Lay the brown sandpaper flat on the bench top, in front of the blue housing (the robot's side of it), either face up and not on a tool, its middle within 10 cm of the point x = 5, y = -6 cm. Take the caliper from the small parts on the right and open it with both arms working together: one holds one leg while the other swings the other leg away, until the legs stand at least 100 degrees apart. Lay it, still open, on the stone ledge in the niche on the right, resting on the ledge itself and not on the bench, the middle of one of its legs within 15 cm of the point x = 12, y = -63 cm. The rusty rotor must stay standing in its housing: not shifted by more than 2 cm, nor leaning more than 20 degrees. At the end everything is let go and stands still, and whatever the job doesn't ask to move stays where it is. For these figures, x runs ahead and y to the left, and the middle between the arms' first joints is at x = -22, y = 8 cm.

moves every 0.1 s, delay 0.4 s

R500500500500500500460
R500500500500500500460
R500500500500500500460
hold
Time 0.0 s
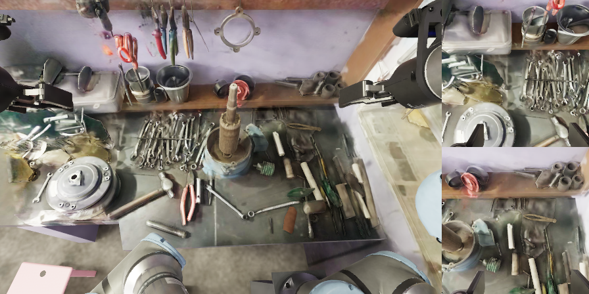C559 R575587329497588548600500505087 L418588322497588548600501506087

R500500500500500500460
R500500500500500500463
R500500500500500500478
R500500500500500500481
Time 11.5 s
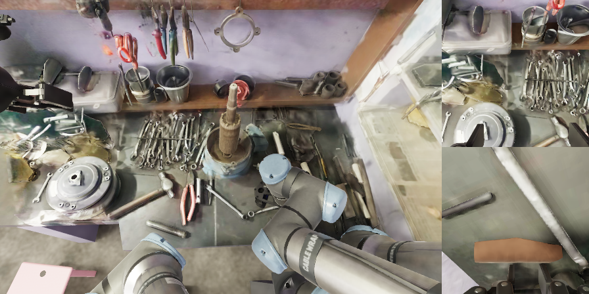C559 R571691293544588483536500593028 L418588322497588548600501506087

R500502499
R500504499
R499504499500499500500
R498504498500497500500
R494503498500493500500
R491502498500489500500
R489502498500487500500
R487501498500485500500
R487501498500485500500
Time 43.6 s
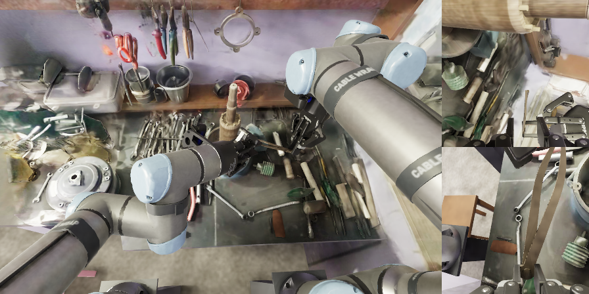C559 R556637327474586455481541589018 L529627326570550552529415544028

L503502504
L503501504
L503501503
L503501503
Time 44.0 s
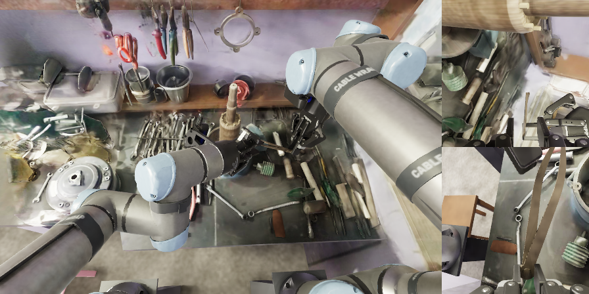C559 R556637327474586455481541589018 L530628327570550552529415544028

L503501503
L503501503
L502501503
L502501503
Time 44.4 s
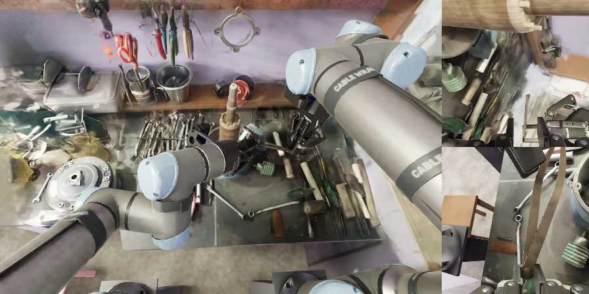C559 R556637327474586455481541589018 L531629328570550552529415544028

L502501503
L503501503
L503501503
L503501503
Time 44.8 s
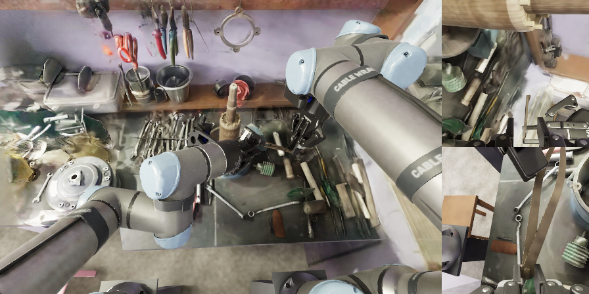C559 R556637327474586455481541589018 L531629328570550552529415544028

L502500503
L501500502
L500499502500499500471
L500499501500499500471
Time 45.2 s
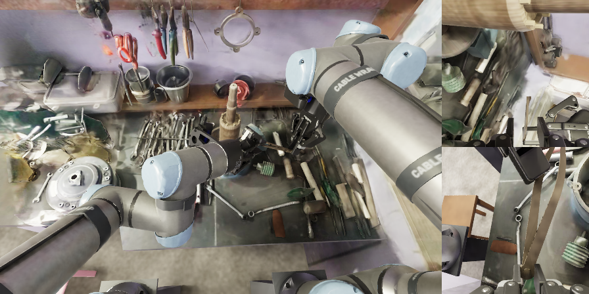C559 R556637327474586455481541589018 L532630329570550552529415544028

L500499501500499500471
hold
L500499501500500500484
hold
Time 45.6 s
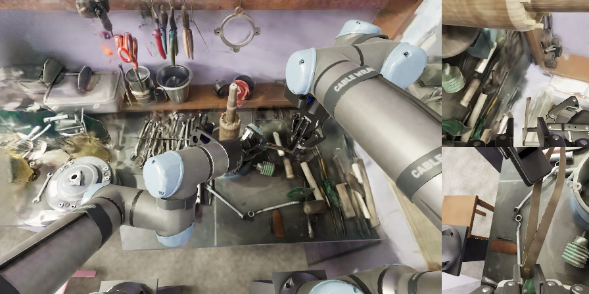C559 R556637327474586455481541589018 L532630329569550552529415544028

hold
hold
hold
hold
